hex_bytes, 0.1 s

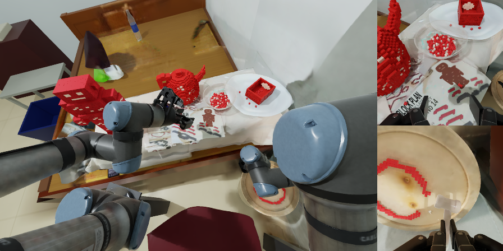R 317 884 169, 50 87 -4, 8 -1 100, 10. L -79 527 330, 48 77 43, 67 0 -74, 63. Camera 654, -12 88 47, 99 14 0

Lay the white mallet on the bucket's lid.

8077FD84B8347FD840FFF8067F87FC800800800492
